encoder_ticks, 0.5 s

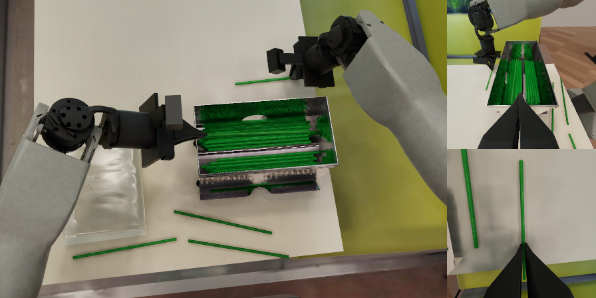R joints -36 -23 43 60 32 -15 67, 684 -142 14, 13 26 -96, 99 1 13, 4. L joints 14 35 -26 -95 10 11 69, 519 80 171, 0 -88 -47, -100 1 -2, 0. Camera 305 96 844, 27 -8 -96, -10 -99 5
1637,1791,2536,2735,2411,1879,2805,4,2204,2446,1750,972,2163,2179,2837,0

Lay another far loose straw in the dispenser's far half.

1642,1760,2529,2827,2410,1830,2856,0,2202,2446,1743,976,2153,2194,2828,0
